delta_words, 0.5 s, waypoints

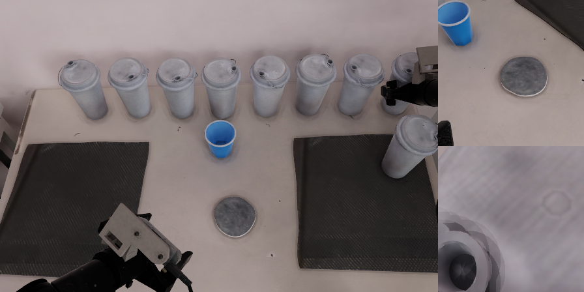R 408 763 604, -11 73 67, 99 3 13, 93. L -109 645 212, 52 63 57, 74 0 -67, 93. Camera 848, -3 86 52, 100 3 0

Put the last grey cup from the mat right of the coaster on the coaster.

R right 7 up 28 near 16 tipaway 1 cw 1 tipright 1 open 1 L open 1
